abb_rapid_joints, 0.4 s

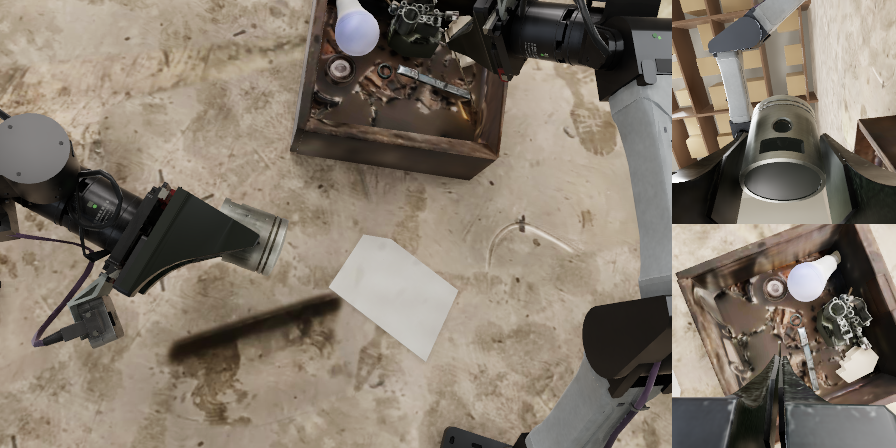R joints 21 122 123 -53 -40 -43, 449 -127 222, 20 76 -61, 97 -22 4, 1. L joints -59 68 34 29 41 100, 126 29 276, -17 -98 -6, 13 3 -99, 57. Camera 11 3 866, 27 -9 -96, 30 -94 17
T_ROB_R: MoveAbsJ [21.4,122.4,122.8,-53.3,-39.9,-43.1], vmax, fine, tool0;
T_ROB_R: g_MoveTo 1.3;
T_ROB_L: MoveAbsJ [-58.9,68.0,34.1,29.4,40.6,99.9], vmax, fine, tool0;
T_ROB_L: g_MoveTo 56.9;

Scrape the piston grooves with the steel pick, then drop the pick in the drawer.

T_ROB_R: MoveAbsJ [27.2,132.2,129.4,-62.0,-27.6,-44.7], vmax, fine, tool0;
T_ROB_R: g_MoveTo 0.0;
T_ROB_L: MoveAbsJ [-59.0,68.2,34.2,32.4,40.2,99.8], vmax, fine, tool0;
T_ROB_L: g_MoveTo 15.5;
